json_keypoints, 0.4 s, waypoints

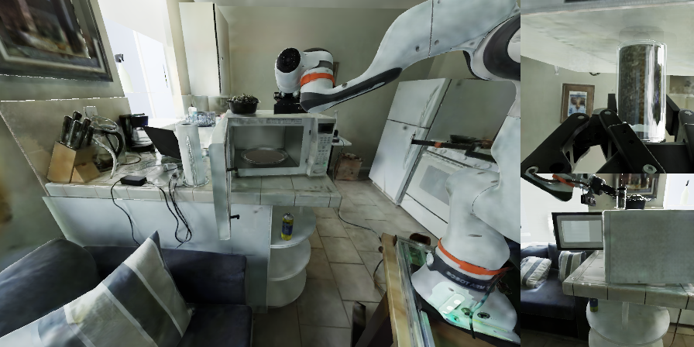R 653 -270 691, 30 -88 -36, 94 34 -5, 43. Camera 323 584 727, 45 -79 -42, -87 -50 1
{"arm": {"points": [616.6, -164.1, 734.5, 622.8, -280.9, 692.8, 682.4, -259.5, 690.0]}}

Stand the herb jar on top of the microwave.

{"arm": {"points": [630.2, -168.7, 724.5, 658.1, -278.6, 683.4, 679.9, -270.5, 683.3]}}
